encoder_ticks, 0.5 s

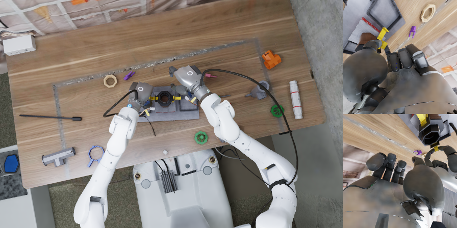R joints -31 -36 -34 -119 -45 -29 42, 617 -53 221, 22 33 -92, -97 15 -18, 25, tips -47 -141 238, -46 -176 237, -11 -127 172, 11 -127 167, 23 -134 139. L joints 28 30 36 -106 56 8 -52, 582 54 136, 1 7 -100, 99 -15 0, 8, tips -65 155 216, -67 173 218, -32 148 127, -13 151 125, 2 166 111. Camera 290 20 1384, 16 -3 -99, -21 -98 0
1691,1642,1667,696,1536,1714,2520,25,-47,-141,238,-46,-176,237,-11,-127,172,11,-127,167,23,-134,139,2362,2391,2461,839,2680,2135,1455,8,-65,155,216,-67,173,218,-32,148,127,-13,151,125,2,166,111

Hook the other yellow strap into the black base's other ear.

1691,1642,1667,696,1536,1714,2520,27,-47,-142,238,-46,-176,237,-11,-127,172,11,-127,167,23,-134,139,2436,2402,2350,934,2479,2022,1604,0,-65,155,216,-67,172,218,-32,148,127,-13,151,125,2,166,111
